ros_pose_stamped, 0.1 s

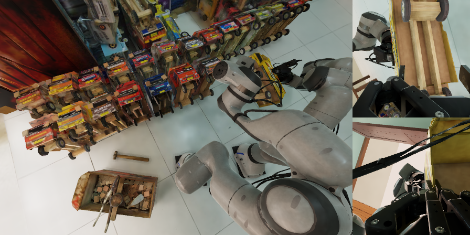R 453 -363 268, 8 89 44, 17 42 -89, 4. L 385 -171 305, 14 -79 -59, 16 61 -78, 76. Camera 47 344 931, 28 -11 -95, -16 -99 7
right_pose: {position: {x: 0.4532, y: -0.3628, z: 0.2677}, orientation: {x: -0.529, y: -0.009, z: -0.094, w: 0.843}}
right_gripper: {position: 0.0040}
left_pose: {position: {x: 0.3847, y: -0.1705, z: 0.3048}, orientation: {x: 0.041, y: 0.891, z: -0.441, w: 0.101}}
left_gripper: {position: 0.0756}

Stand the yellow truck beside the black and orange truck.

right_pose: {position: {x: 0.4598, y: -0.3222, z: 0.2867}, orientation: {x: -0.478, y: -0.077, z: -0.060, w: 0.873}}
right_gripper: {position: 0.0000}
left_pose: {position: {x: 0.3799, y: -0.1546, z: 0.3164}, orientation: {x: 0.040, y: 0.891, z: -0.444, w: 0.091}}
